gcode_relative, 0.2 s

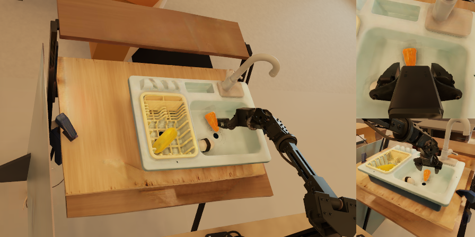R 352 -50 66, 50 10 -86, 22 -97 2, 56. Camera -12 501 780, 41 -44 -80, -18 -90 40

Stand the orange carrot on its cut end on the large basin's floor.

G91 G1 X1.0 Y1.1 Z0.1 A0.1 B-0.4 C0.8 S56.0
